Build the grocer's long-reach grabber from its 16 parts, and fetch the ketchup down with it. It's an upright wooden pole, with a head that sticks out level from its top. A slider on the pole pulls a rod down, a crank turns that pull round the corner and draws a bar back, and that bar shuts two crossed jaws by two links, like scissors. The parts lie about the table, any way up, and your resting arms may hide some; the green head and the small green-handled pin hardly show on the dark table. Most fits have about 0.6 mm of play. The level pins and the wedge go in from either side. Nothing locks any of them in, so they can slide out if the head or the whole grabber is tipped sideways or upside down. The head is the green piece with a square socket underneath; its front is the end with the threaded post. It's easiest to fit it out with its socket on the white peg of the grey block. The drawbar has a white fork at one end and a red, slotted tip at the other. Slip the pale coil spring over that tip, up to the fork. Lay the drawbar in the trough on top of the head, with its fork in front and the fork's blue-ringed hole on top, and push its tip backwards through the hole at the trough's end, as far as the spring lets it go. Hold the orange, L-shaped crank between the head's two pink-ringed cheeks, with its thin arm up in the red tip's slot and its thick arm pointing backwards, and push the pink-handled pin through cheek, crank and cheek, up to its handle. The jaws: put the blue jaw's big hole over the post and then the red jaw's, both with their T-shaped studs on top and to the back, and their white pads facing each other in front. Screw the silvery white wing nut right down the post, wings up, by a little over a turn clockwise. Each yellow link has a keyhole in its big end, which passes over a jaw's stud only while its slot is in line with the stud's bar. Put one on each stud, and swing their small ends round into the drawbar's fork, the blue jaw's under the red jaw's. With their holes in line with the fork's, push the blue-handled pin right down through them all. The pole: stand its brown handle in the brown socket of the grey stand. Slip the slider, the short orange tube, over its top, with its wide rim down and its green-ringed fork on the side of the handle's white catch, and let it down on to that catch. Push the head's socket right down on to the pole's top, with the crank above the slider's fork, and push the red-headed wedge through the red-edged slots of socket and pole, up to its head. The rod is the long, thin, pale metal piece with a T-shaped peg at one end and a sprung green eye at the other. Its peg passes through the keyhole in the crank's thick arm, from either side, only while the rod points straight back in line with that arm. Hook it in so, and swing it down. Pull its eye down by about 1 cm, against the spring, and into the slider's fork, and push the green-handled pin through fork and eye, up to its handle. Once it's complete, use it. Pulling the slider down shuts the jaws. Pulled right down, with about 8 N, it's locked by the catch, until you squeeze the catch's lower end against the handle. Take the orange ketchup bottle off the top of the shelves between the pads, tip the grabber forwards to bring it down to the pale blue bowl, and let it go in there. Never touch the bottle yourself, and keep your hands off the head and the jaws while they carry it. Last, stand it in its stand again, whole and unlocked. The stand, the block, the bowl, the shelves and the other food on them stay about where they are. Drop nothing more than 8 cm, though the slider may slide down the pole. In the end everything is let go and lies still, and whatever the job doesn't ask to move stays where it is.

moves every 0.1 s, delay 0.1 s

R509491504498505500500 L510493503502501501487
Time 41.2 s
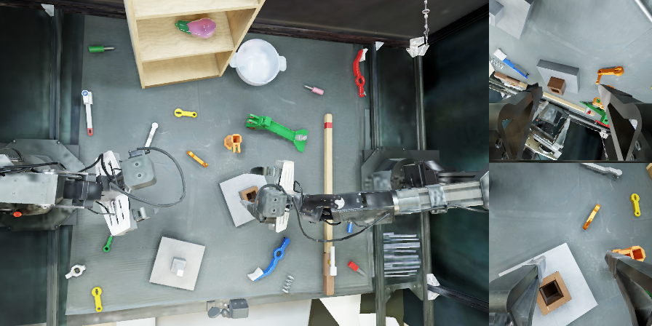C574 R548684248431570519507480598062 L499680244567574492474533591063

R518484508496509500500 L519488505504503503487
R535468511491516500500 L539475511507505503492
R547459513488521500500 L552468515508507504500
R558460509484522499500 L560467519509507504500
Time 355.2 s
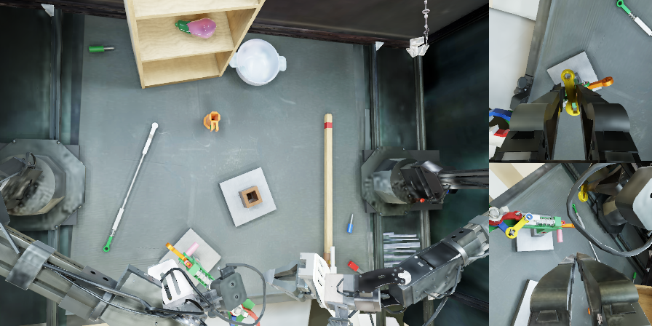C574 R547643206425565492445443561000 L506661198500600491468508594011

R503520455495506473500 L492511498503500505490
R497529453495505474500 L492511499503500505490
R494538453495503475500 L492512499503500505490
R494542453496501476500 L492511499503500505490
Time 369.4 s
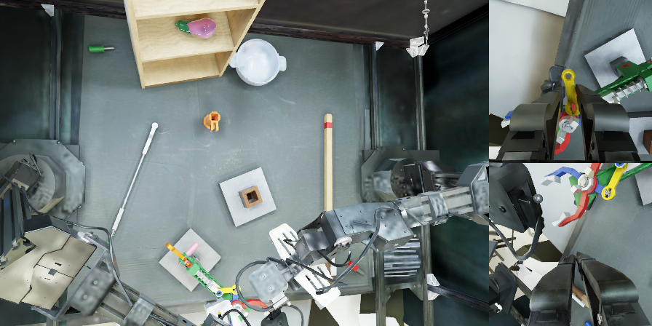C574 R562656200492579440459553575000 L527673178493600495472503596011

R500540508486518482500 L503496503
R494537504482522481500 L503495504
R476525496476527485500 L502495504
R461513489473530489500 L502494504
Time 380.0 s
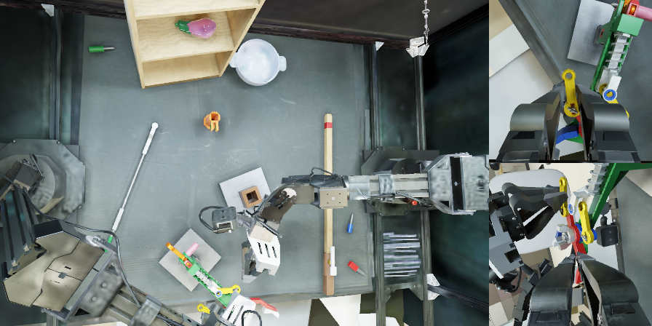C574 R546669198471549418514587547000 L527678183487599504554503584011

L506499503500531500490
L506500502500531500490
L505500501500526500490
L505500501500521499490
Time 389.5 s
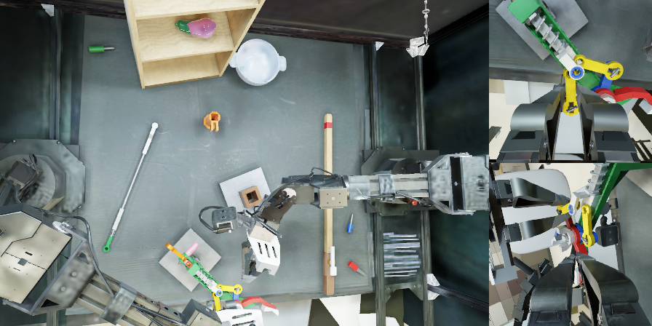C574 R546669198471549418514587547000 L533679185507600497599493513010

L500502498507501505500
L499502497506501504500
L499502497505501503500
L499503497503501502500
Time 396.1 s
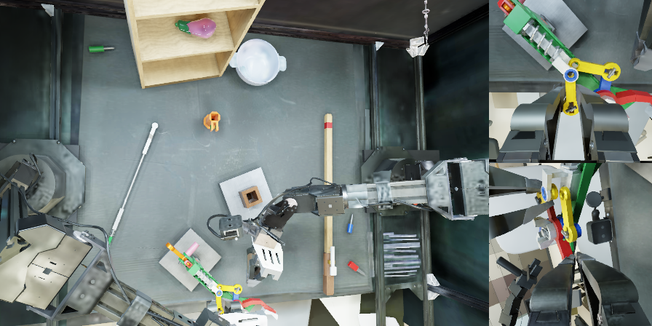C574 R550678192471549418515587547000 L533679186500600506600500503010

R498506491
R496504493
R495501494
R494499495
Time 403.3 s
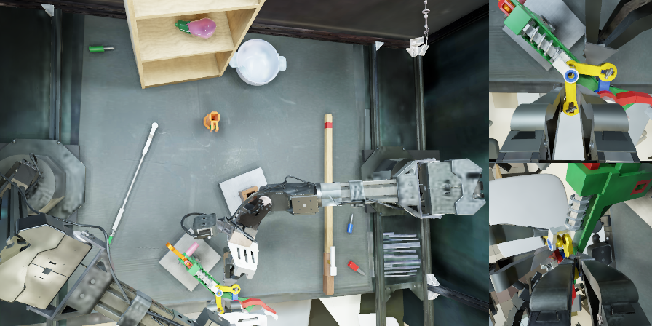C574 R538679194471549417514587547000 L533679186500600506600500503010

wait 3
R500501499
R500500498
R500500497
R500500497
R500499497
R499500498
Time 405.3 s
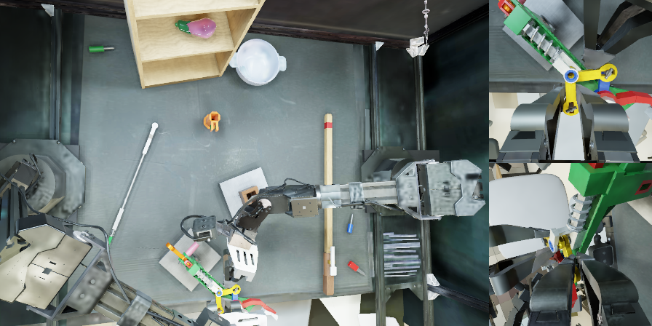C574 R538679193471549417514587547000 L533679186500600506600500503010

hold
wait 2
L500500500500500500509
hold
hold
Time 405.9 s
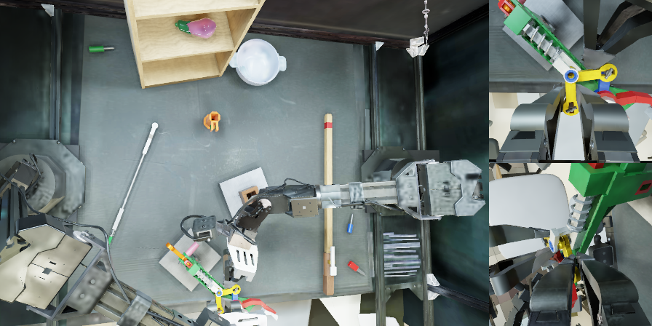C574 R538679193471549418514587547000 L533679186500600506600500503010

hold
hold
L500500500500500500514
hold
L501500500499500500496
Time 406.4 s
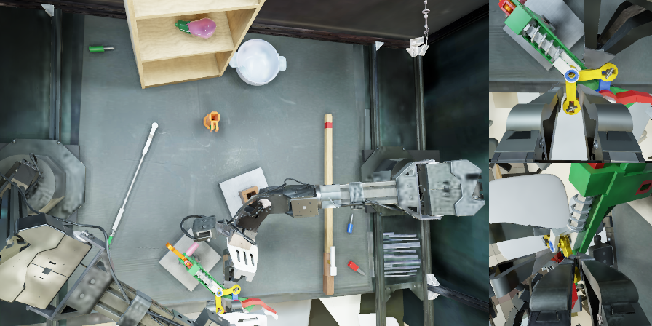C574 R538679193471549418514587547000 L533679186499600506600500503018

L501502500500500500489
L501502500500500500493
hold
hold
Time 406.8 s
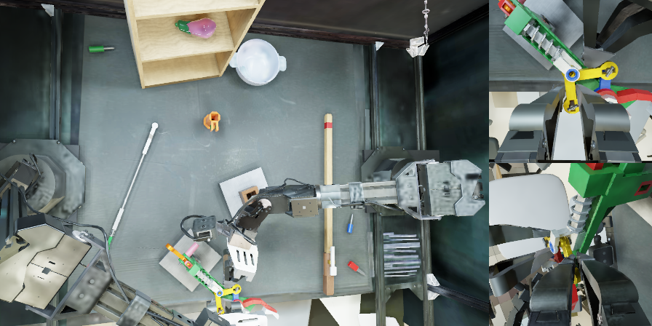C574 R538679193471549418514587547000 L533679186500600505600500503012

L500502501
L500502501
L500502501
L500502501
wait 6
R501499502 L500499500
R502496504 L500496500
R505496508 L500491500
R508493513 L501485499
R513492519 L503480497499501499540
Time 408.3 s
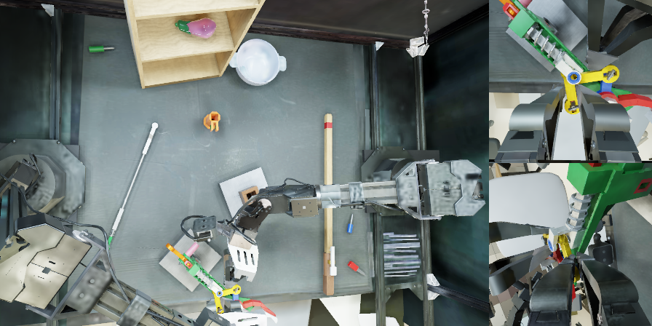C574 R538679193472549417515587547000 L532678187499600507600501503012

R516489525 L505478496498502498540
R520490526 L510482493498507499532
R522490526 L515487491497510499513
R520492521 L519492488497513500505
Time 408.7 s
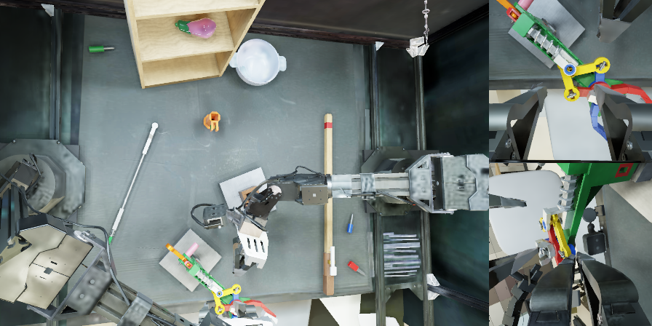C574 R544678200472549417515587547000 L534672186499600506600501498054

R516494517 L521495487496514500500
R510496511 L521496487496514500500
R506497506 L520495487496514500500
R503497504 L516496490497510499500
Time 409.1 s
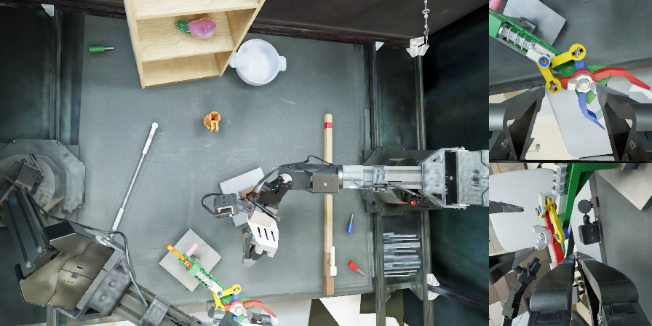C574 R548676204472549417515587546000 L540671182499600503598502480057

R503498503 L510496493498507499500
R503497503 L506499495498503499500
R503497504 L504503496
R503497504 L503507497
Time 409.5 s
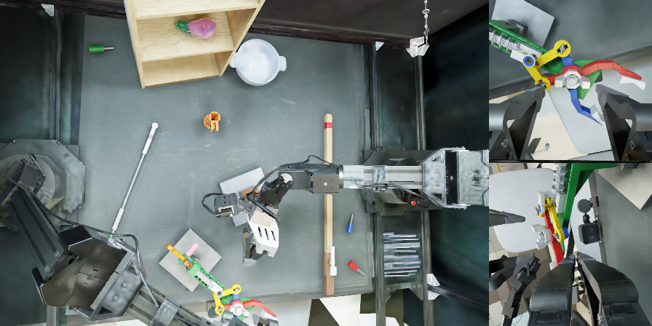C574 R548676204472549417515587546000 L543671181499600501596502473057

R502497503 L502511498
R502497503 L500513498
R501498503 L500509498
R502499502 L500504499
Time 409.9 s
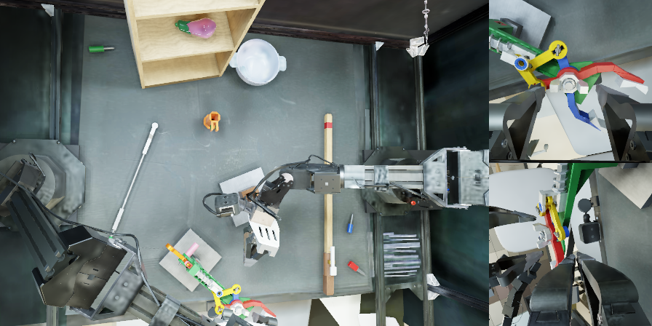C574 R548676204472549417514587546000 L544675180499600501596501473057

R501499503
R501498503 L500498498
R501498503 L500497499
R501498503 L500497499
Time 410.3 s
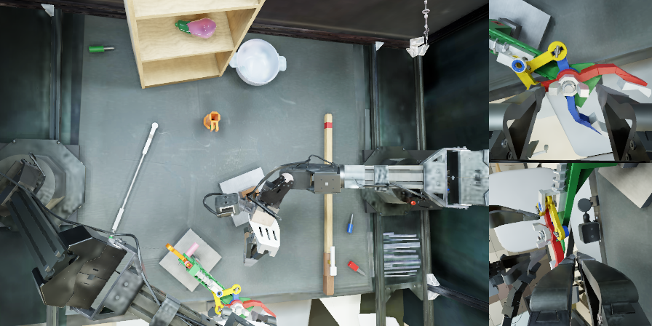C574 R549676204472549417514587547000 L544677180499600501596501473057

R501498503 L500497499
R501498503 L500496499
R501499502 L500496499
L500496499
L500496499
L500496499
L500496499
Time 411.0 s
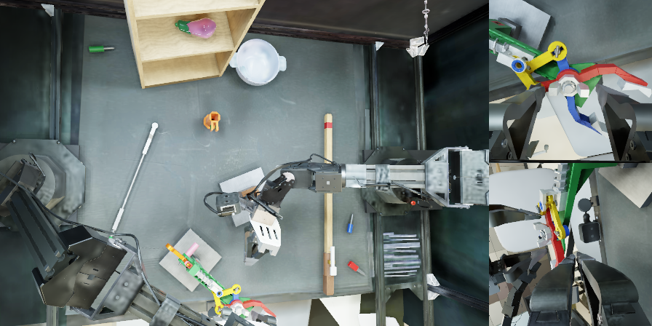C574 R549676205472549417514587547000 L544677180499600501596501473057

L500496499
L500497499
L500497499
L500497499
L500497500
L500498499
L500498500
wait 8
L500500499500501500476
L500500500500500500476
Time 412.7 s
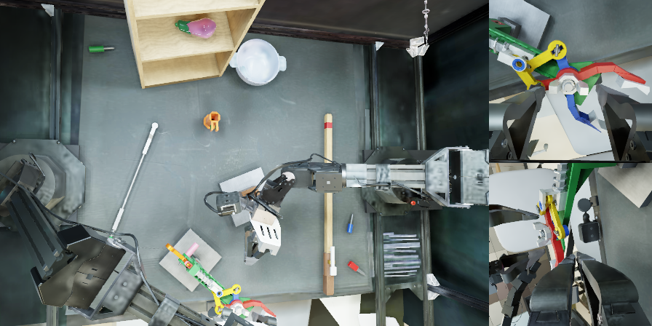C574 R549676205471549417514587547000 L544676180499600500596501472052

L500500499500500500486
L500500499500500500493
L501500500500500500493
L501500500500500500493
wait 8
L501500499500504499490
L501501499500508500490
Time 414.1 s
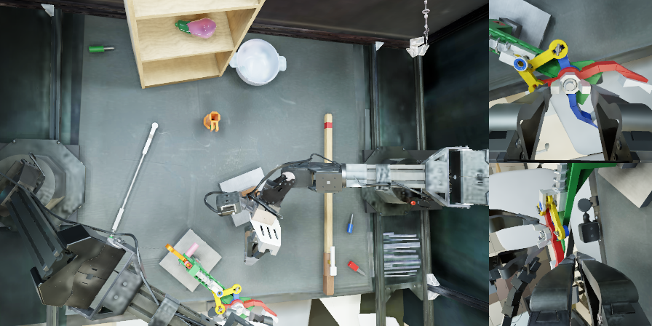C574 R549676205471549417514587547000 L544676180499600500596501471041

L500502500500513500490
L500501499500518500490
L500501499500521500490
L501500500500521499490
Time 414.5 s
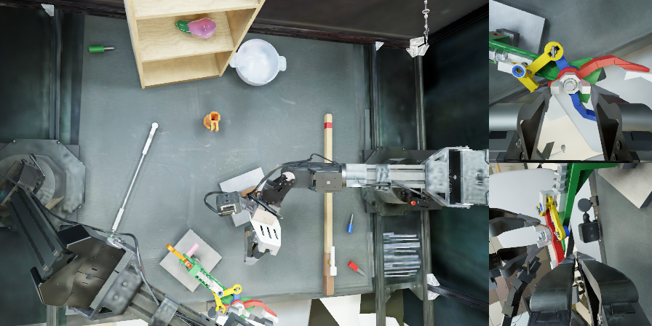C574 R549676205471549417514587547000 L543676180499600500591501458041

L500501500500517499490
L499501500500513499490
L500500500500508500490
L500500500500504500490
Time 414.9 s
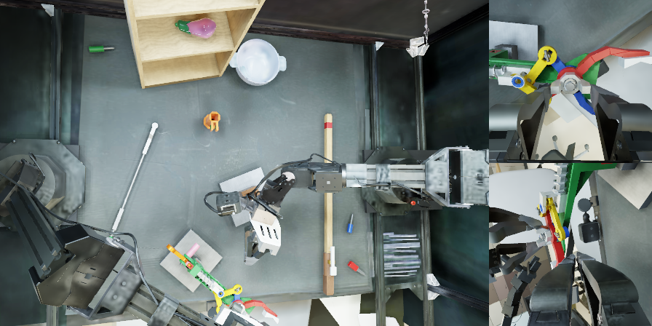C574 R549676205471549417514587547000 L544676180499600500579501439041

hold
hold
hold
hold
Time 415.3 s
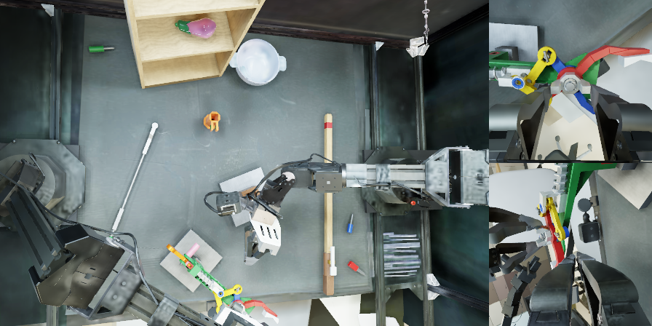C574 R549676205471549417514587547000 L543676180499600501578501437041

hold
hold
hold
hold
L500500500500500499514
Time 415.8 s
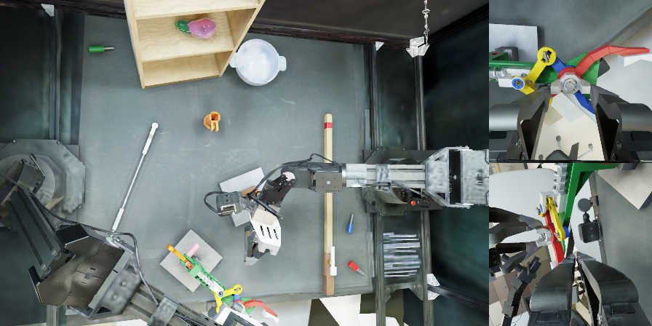C574 R549676205471549417514587547000 L543676180499600501577501437041

L500500500500500499511
L499500500500499500507
L497501501
L497501501
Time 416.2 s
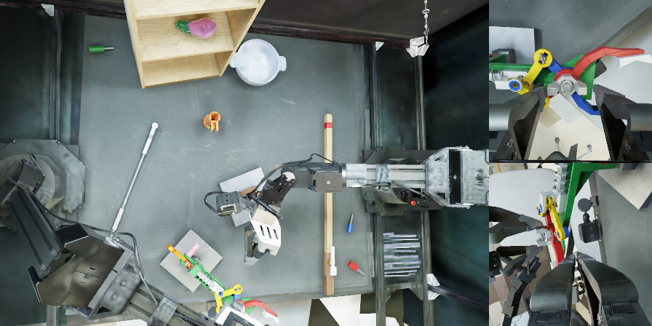C574 R549676205471549417514587547000 L544676180500600500577500436051

L497500501
L497500501
L497500501
L498501500
L497501500
L498500500
L497501500
L497501500
L497501500
L498501500
L498501500
L498500500
L497500500
L497501500
L498496499
L498492500
L498486501500502500466
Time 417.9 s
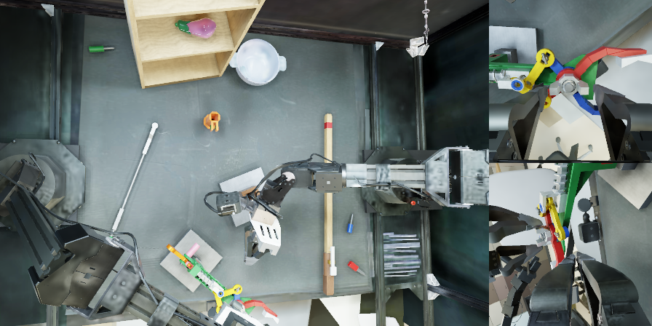C574 R549676205471549417514587547000 L544675180500600501577501436051

L497484502500506500466
L496488506500513500477
L495489511500520500477
L494490516500524499477
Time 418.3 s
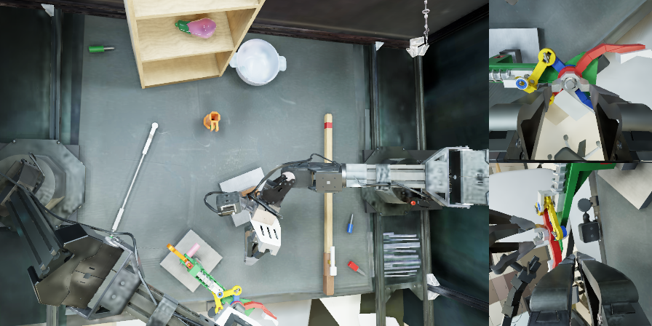C574 R549676205471549417514587547000 L543673180498600500570501429041

L495491521500526499490
L496492523500525498490
L499493526500524498490
L501497524501519498490
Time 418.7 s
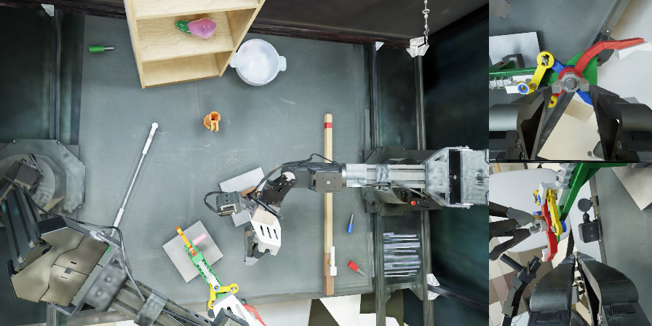C574 R549676205471549417514587547000 L538673183497600500543501410041

L503501521501514498490
L504503517501507498490
L504506514
L506506513
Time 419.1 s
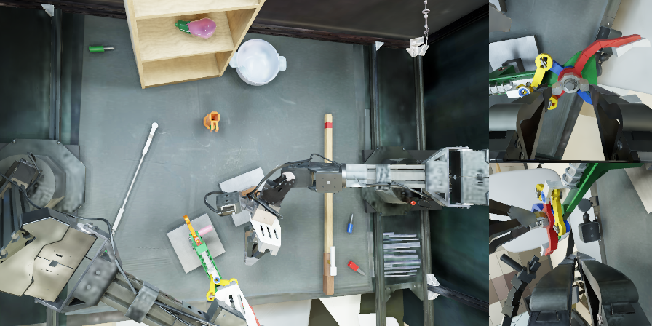C574 R549676205471549417514587547000 L537673185499600499528499404042

L505505514
L505506514
L506505514
L505505514
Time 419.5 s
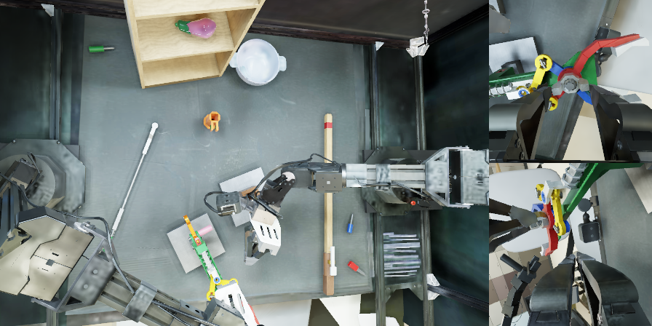C574 R549676205471549417514587547000 L537673185500600498527499404042

L505505514
L505505513
L505506513
L505505514
L505505513
L505505513
L505505513
L505505513
L505505513
L505505512
L505505512
L505505512502498501490
L505505512502498501490
L505505513502498501490
L504505512502498501490
L504505512502498501490
L505504512
L505505512502498501490
L504505512502498501490
L505509518503497502490
L506512524504496503490
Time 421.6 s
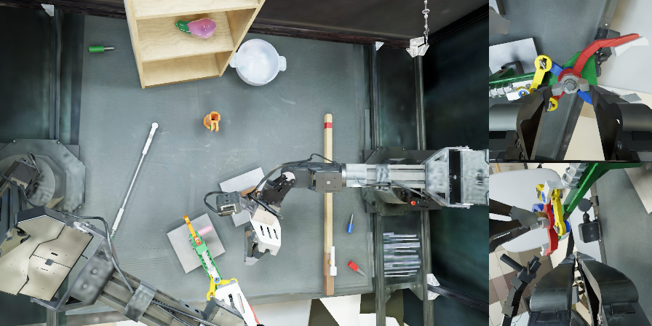C574 R549676205471549417514587547000 L537673185500600498526498404042

L506511523504496503490
L506509520503496502490
L504508515503497502490
L502507511502497502490
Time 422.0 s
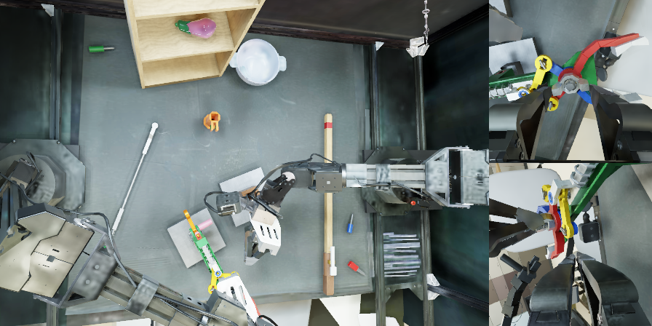C574 R549676205471549417514587547000 L538674189500600499528499404042

L501504504502499501490
L501500498501500500490
hold
hold
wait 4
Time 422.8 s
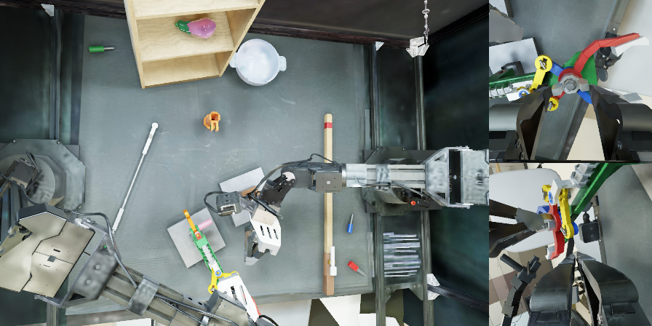C574 R549676205471549417514587547000 L539674189499600500528500404042

hold
hold
hold
hold
hold
hold
hold
hold
L500502500
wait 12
L500501500500500500514
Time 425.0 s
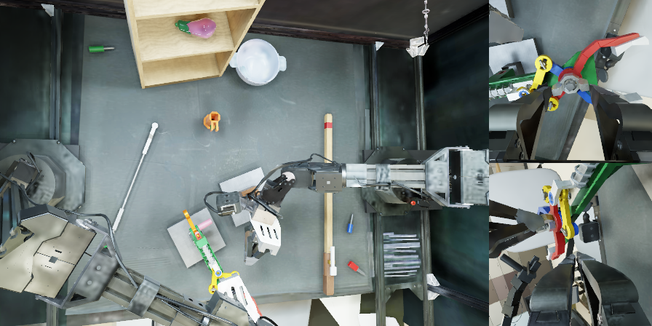C574 R549676205471549417514587547000 L539674189499600500529501404042

L500501500500501500514
L499500500500500500512
L496500496
L494498493
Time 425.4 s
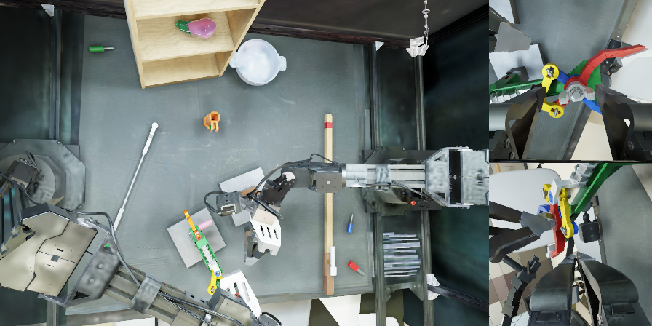C574 R549676205471549417514587547000 L540674191501600502529502404054

L494499493
L494498493
L494498492
L494499493
L494498492
L494500492
L494498492
L494499492
L494498493
L494499493
L494498492
L494498492
L494498493
L494498492
L494498492
L494498492
L494496492
L494493492
L495486493
L496479493
L497477492
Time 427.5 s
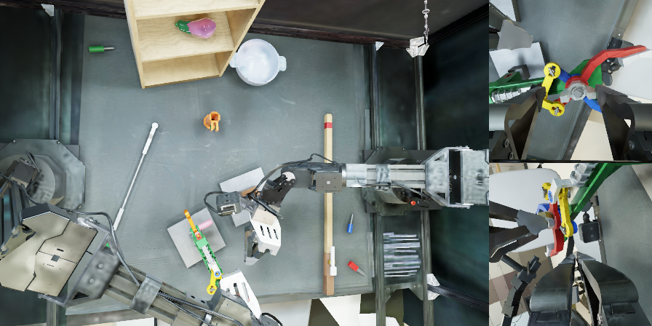C574 R549676205471549417514587547000 L540673191500600502529502404055

L497479492
L497486491
L497492492
L497495492
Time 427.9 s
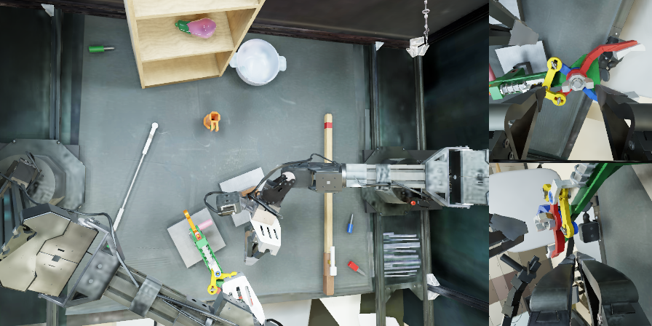C574 R549676205471549417514587547000 L540668191499600502529503404055

L497495492
L497496492
L497495492
L497496494
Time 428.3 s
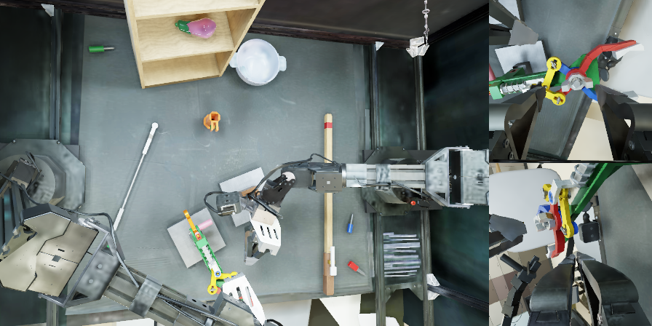C574 R549676205471549417514587547000 L540668191500600502529502404055

L497497494
L497497494
L497496494
L497496494
L498497494
L497496494
L497496494
L497497494
L497497494
L497496494
L497497494
L497497494
R503498504 L495490495
R505495509 L492482497498499499500
R517492503502496500537 L481468504496493496500
R527492495505492500537 L470457512494489493500
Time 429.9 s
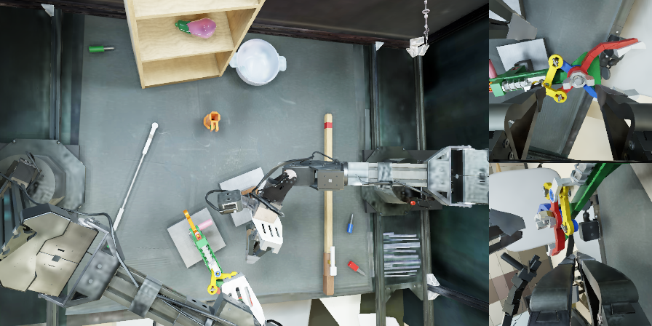C574 R550675206472549417514587547005 L539666192499600502531502405055

R542496476509486500526 L457455521492485491500
R552500460512481500507 L449461525492483491500
R561504452514478500500 L444471528492482492500
R565505454515477501500 L442480530492483492500
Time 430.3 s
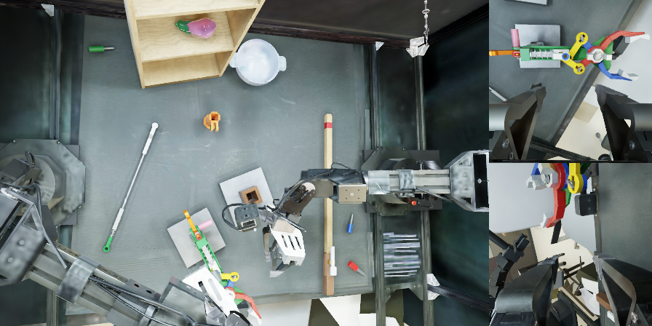C574 R564673200484558420505581558036 L525652200510599496549491414055

R566506463515477502500 L441491530491483493500
R567508469516477504500 L441498530490483493500
R570511477517476505500 L443509530490483494500
R572513483518475506500 L443517529490483494500
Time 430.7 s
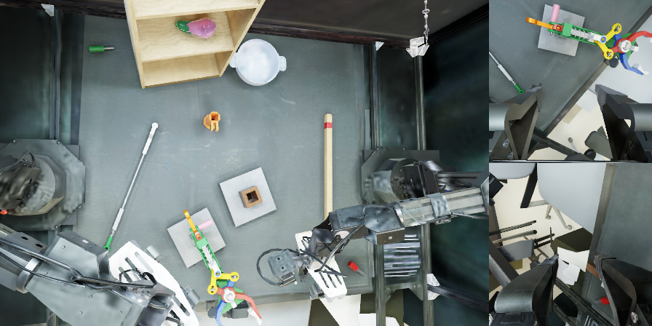C574 R587674188503572430484569570036 L505647211522597489566477429055

R571518494520473507500 L446526527490484495500
R570522503521472509500 L449533526490484495500
R565528516522470510500 L460532520491488497500
R560532525523467511500 L470529514493491498500
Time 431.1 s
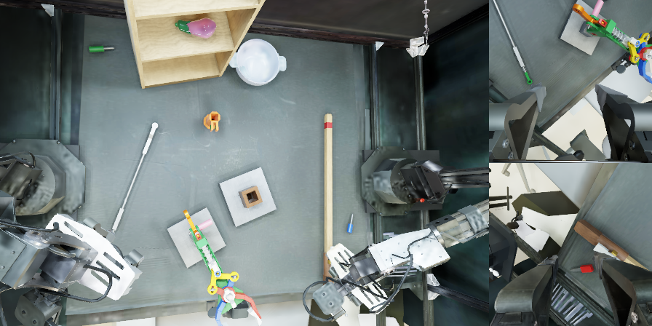C574 R609678186513585448457552574036 L488653221533593483576464447055

R551536537525465511500 L483520506496495500500
R544538545526464512500 L493513500
R534536550525464511500 L498508497
R527534553525463511500 L499507496
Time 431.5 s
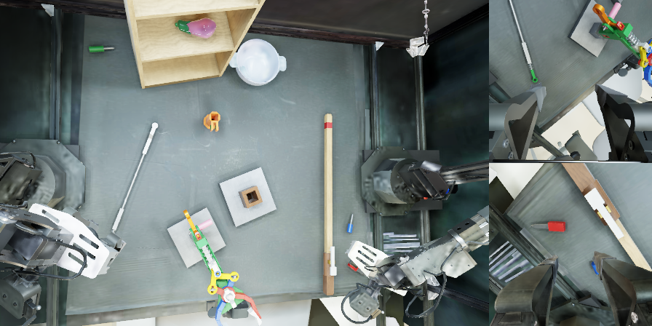C574 R629690200513598484420520556036 L481658225538590480579457456055

R518527544521469508500 L499506496
R511520535517475506500 L499506496
R506513520510486503500 L499506496
R503508510506494501500 L499506496501500503500
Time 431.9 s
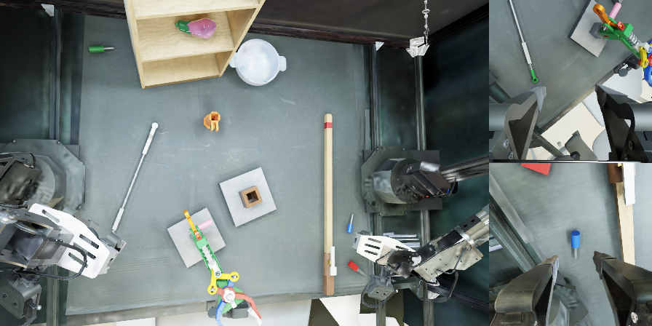C574 R635697214504600508404501528036 L481658225538590480579457456055

R501506504503497500500 L499506496
R501505502 L499505497
R502505502 L499505498
R502505502 L499505498
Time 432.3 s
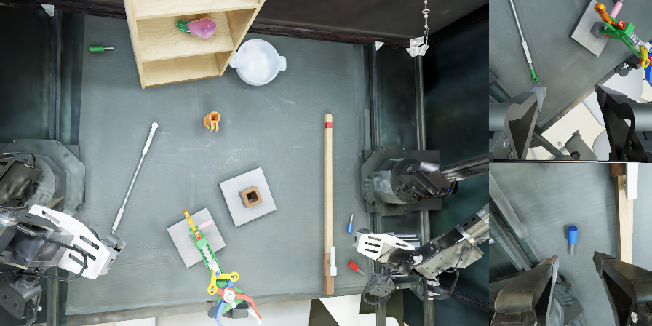C574 R635697215502599510403499525036 L481659225538591480579457456055

R502505502 L499505498
R502505501 L500504498
R502505501 L500504498
R502505501 L499504498
R502505502 L499503498
R501505502 L500503498
R502505502 L500503498
R502505502 L500503498
R502505502 L500502498
R502506502 L500502498
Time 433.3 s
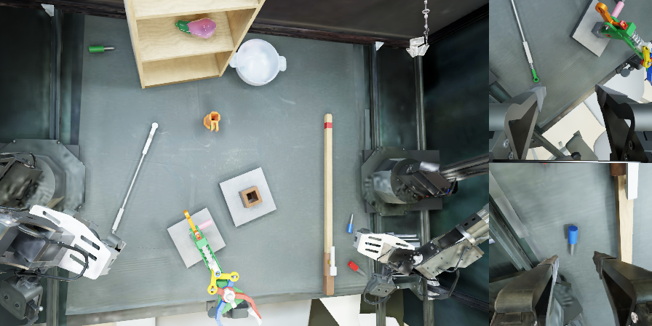C574 R635697216502599510403499525036 L481659225537591481579458456055

R501505501 L499502498
R501505501 L500502498
R502504501 L500502498
R501504501 L499502499
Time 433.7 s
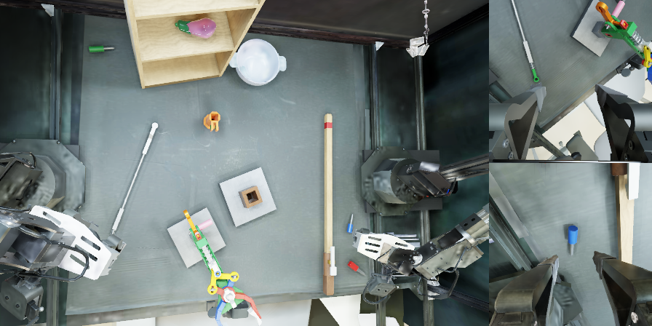C574 R635698216502599510403499524036 L481659225537591481579459456055

R501504501
R501504501
R501504501
R501504501
R501504501
R501504501
R501504501
R501503501
R501502500
R501502500
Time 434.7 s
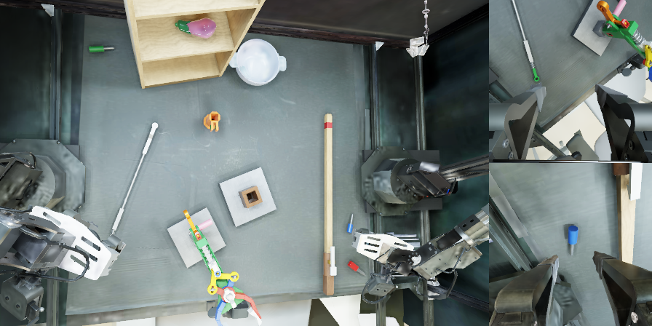C574 R635698216502599512403499524036 L481660224536591481580459456055

R501502500
R501502500
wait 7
R500507501501502500500
R500515501501504499500
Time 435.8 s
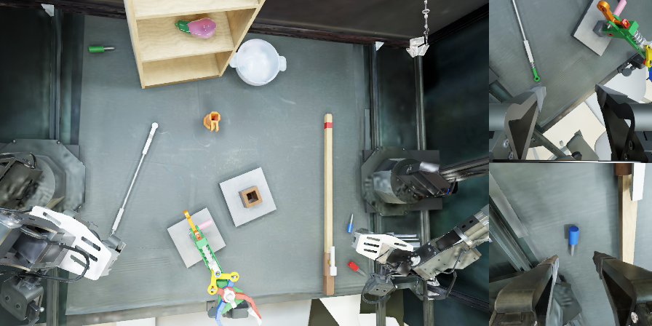C574 R635699216502599512403500523036 L481660224536591481580459456055

R500522501501505499500
R500527502501505499500
R500525503500504499500
R499521503
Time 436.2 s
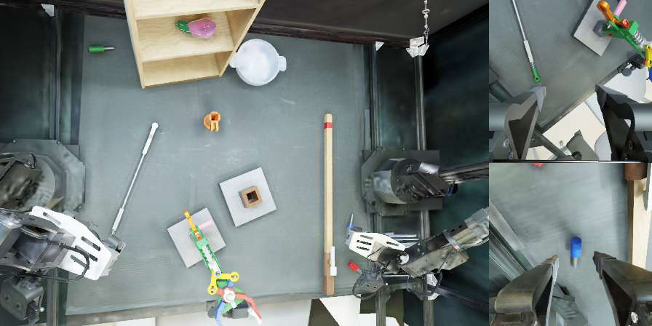C574 R635705216504599514404500527036 L481660224536591481580459456055

R499515503
R500511503
R499505502
R499502502
